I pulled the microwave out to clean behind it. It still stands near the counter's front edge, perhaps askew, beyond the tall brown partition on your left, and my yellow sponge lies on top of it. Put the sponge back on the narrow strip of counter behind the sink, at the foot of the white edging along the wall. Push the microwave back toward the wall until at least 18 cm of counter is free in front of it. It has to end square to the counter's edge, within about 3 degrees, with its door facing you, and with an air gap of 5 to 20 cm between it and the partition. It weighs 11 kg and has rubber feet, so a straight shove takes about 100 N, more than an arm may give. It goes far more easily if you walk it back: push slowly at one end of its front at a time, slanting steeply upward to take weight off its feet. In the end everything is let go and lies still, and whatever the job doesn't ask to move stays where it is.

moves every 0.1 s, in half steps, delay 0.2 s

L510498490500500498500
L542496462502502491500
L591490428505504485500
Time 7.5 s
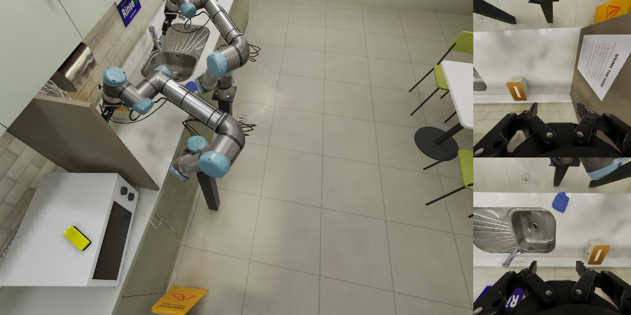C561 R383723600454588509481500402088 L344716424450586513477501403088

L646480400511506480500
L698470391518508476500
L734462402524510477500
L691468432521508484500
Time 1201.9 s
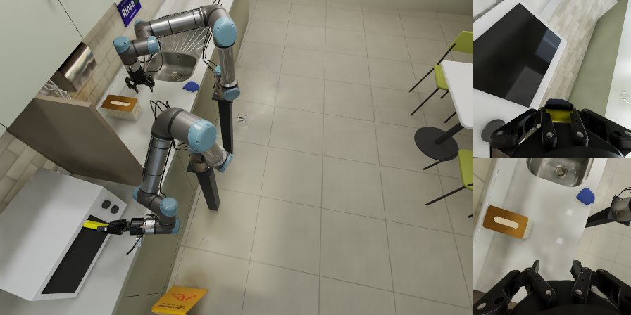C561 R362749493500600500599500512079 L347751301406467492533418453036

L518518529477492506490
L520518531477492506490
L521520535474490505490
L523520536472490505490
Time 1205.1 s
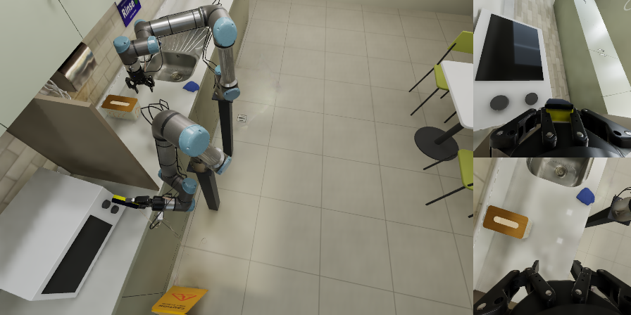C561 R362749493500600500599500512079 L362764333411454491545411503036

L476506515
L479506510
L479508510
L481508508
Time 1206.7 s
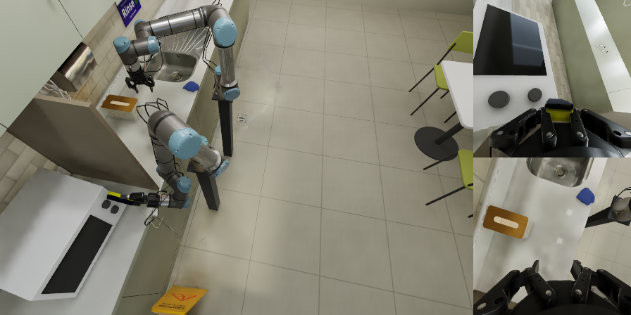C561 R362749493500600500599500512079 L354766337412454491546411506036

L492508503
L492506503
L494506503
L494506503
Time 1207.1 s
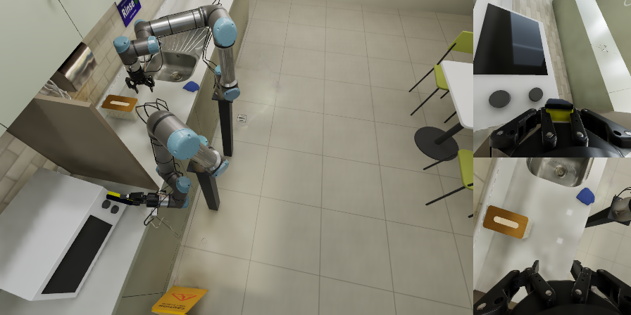C561 R362749493500600500599500512079 L353766338412454491546411505036

L494508503502500500490
L492508503
L492506503
L494506503
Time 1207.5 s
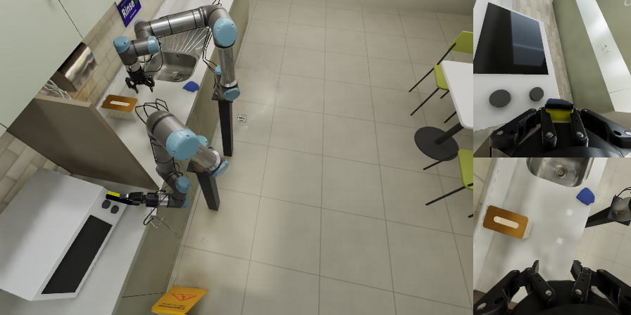C561 R362749493500600500599500512079 L353767338412454491546411505036

L496504503
L498504500
L500504500
L500504500
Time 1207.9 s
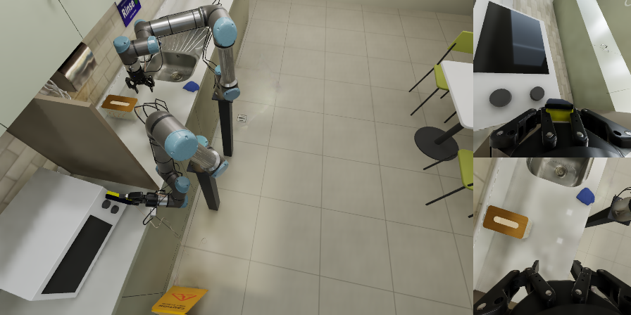C561 R362749493500600500599500512079 L352767338412454491546411505036

L500504500
hold
hold
hold
hold
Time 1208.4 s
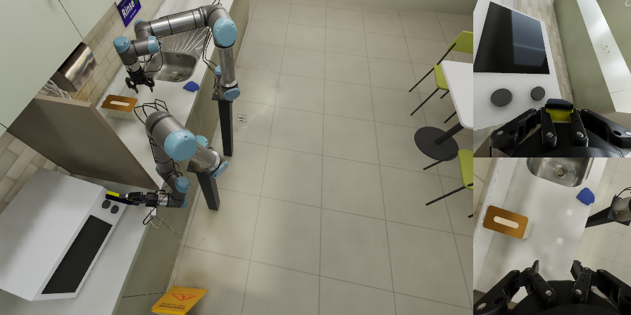C561 R362749493500600500599500512079 L352767338412454490546411505035

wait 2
L498500500
L494500501500502500490
L494500501
L492500501
L490500502
L492500501
L490502502502502500490
L492502499
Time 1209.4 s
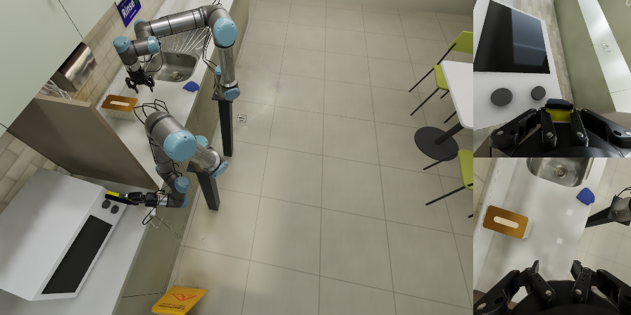C561 R362749493500600500599500512079 L351767339412454491546411504035

L490502500
L492500499
L494500501
L494498501
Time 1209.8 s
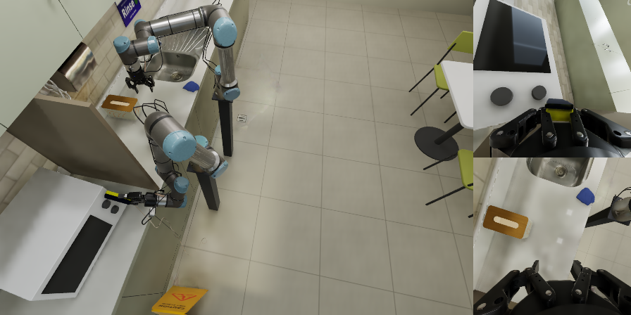C561 R362749493500600500599500512079 L350768339412454491546411504035

L496498501
L496498501
L496496501
L496496503
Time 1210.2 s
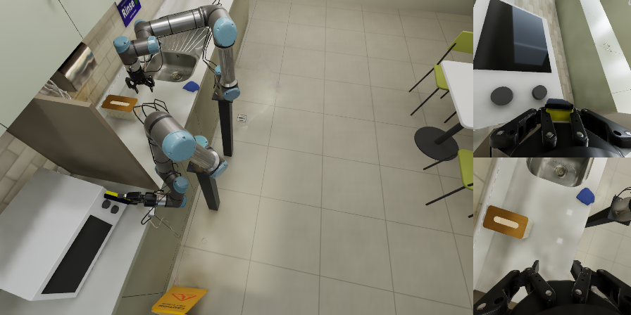C561 R362749493500600500599500512079 L350768339411454491546411503035

L496496503
L494494503
L495494505
L495494505
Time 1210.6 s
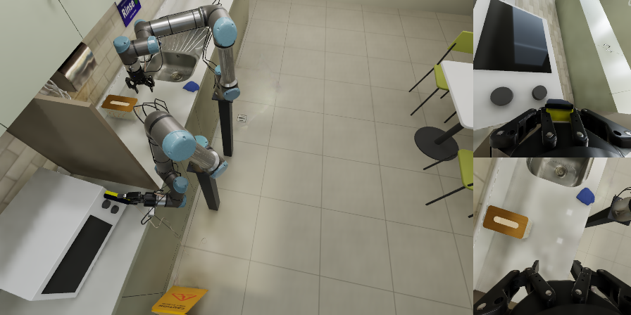C561 R362749493500600500599500512079 L349768339411455491545411503035

L493494505
L493494505
L491496506
L491494506
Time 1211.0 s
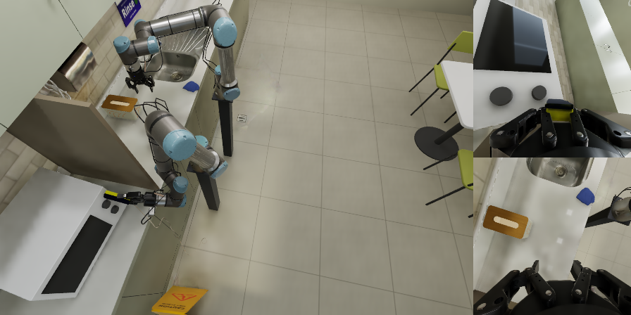C561 R362749493500600500599500512079 L349767339411455491545411503035

L491494506
L491496506
L491496506
L491496506
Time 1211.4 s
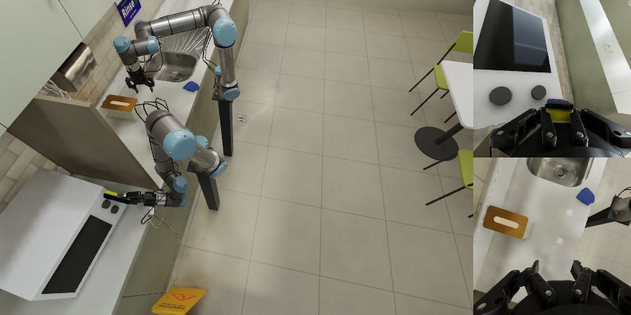C561 R362749493500600500599500512079 L349767339411455491545411503035

L491498506
L491498504
L492498503
L492498503
L492498503
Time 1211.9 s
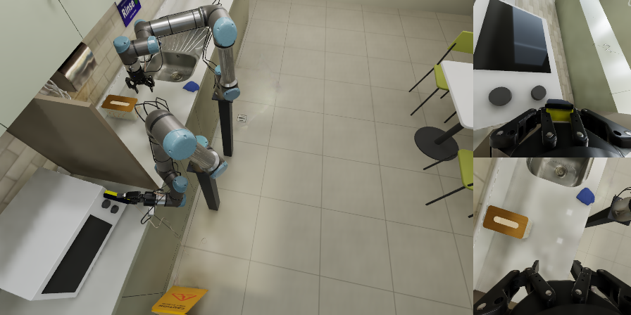C561 R362749493500600500599500512079 L349767339411455491545411503035

L492498503
L492498503
L492498503
L492498503
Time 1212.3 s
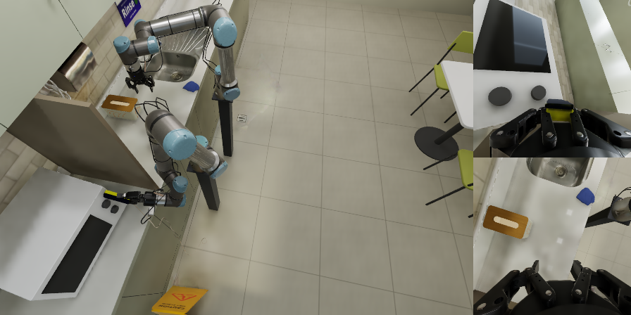C561 R362749493500600500599500512079 L349767339411454491545411503035

L492498503
L492498503
L492498503
L492498503
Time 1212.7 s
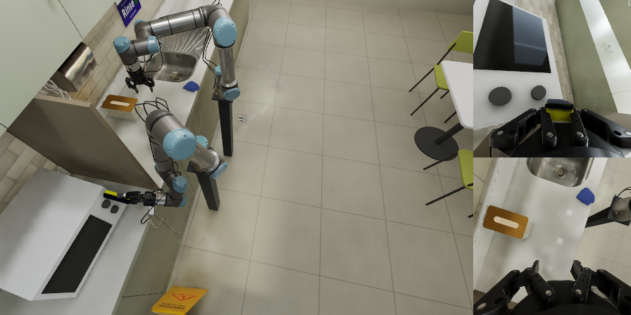C561 R362749493500600500599500512079 L349767339411454491545411503035

L492498503
L492498501
L492498503
L492498503
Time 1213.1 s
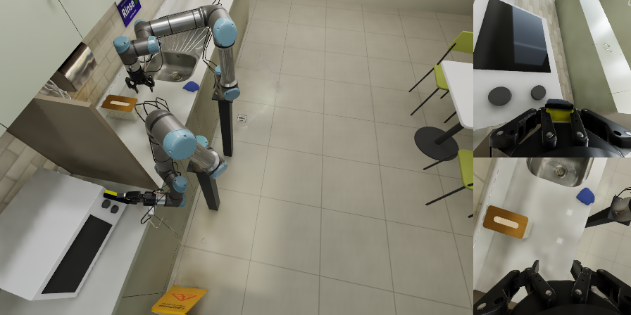C561 R362749493500600500599500512079 L349767339411454491545411503035

L492498503
L492498503
L494498503
L494498503
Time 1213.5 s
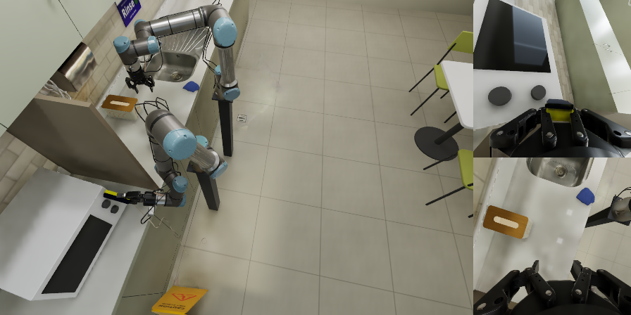C561 R362749493500600500599500512079 L349767339411454491545411503036

L492498503
L492500503
L494500503
L494500503
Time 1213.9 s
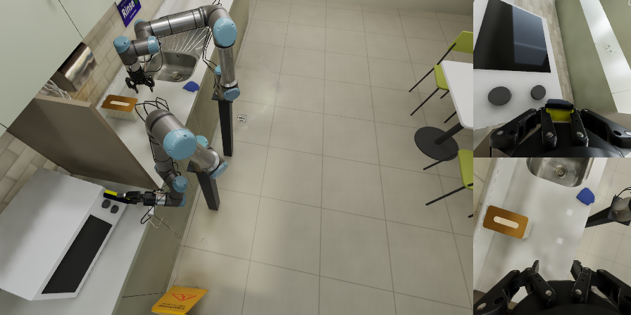C561 R362749493500600500599500512079 L349767340411454491545411503036

L492500503
L492500501
L492500501
L494500503
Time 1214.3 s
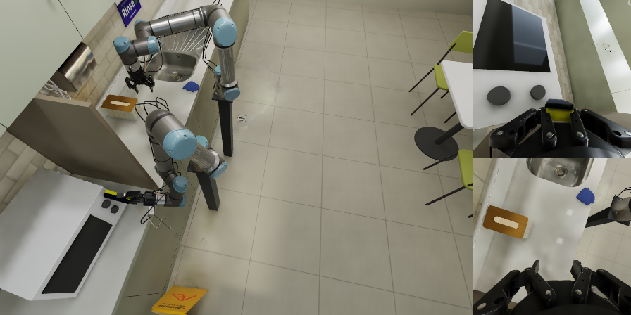C561 R362749493500600500599500512079 L349767340412454491546411503036

L494500503
L492500503498504500490
L493500505
L491498506
L491498508
L489498508
L489498506
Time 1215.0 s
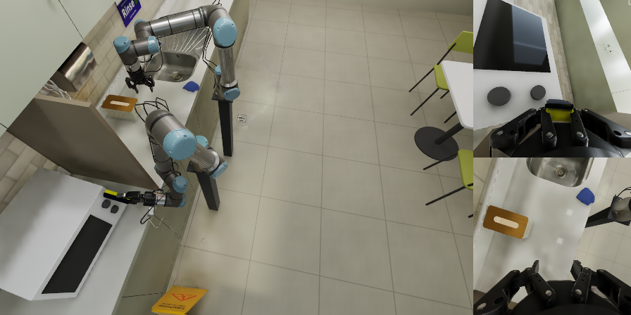C561 R362749493500600500599500512079 L349767340412454492546411503036

L489496508
L489496508
L487496508
L485496509
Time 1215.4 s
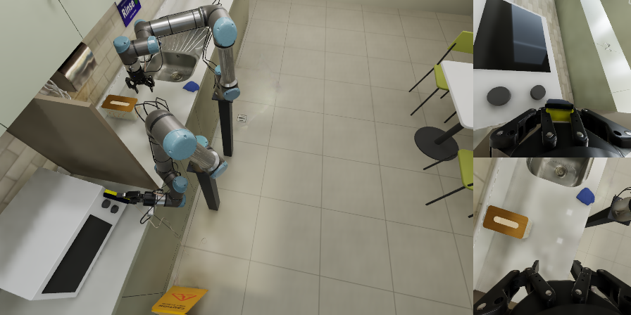C561 R362749493500600500599500512079 L349766340412454492546411503036

L485496509
L487496508
L486496511
L485496509
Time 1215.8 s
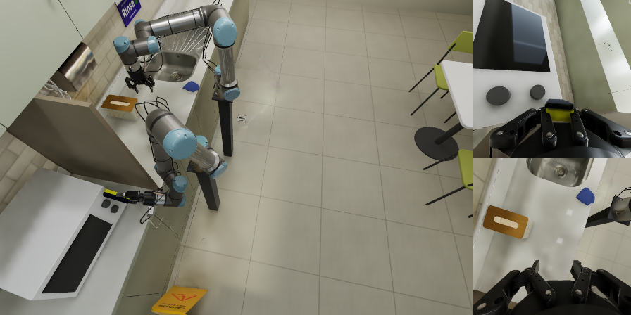C561 R362749493500600500599500512079 L349766340412454492546411503036

L487496508
L487496508
L486496511
L488496510
